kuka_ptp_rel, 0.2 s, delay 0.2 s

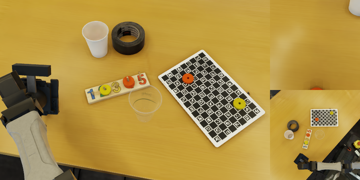R joints 36 133 114 -28 24 27, 500 301 36, 73 3 -68, 1 -100 -3, 53. Camera 142 6 755, 50 4 -86, 6 -100 -1

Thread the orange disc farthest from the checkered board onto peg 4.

PTP_REL {A1 0.29, A2 -0.03, A3 -0.54, A4 -0.20, A5 0.17, A6 0.18}
GRIP(52.9)
